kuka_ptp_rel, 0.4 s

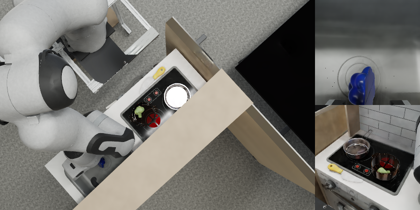R joints -50 37 17 -142 37 196 -30, 366 -293 -8, 21 -15 -97, -1 -99 15, 38. Camera 418 -10 1217, -4 2 -100, 67 74 -1

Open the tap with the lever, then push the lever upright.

PTP_REL {A1 2.27, A2 -12.43, A3 -5.44, A4 -3.12, A5 0.92, A6 -12.80, A7 1.69}
GRIP(55.3)
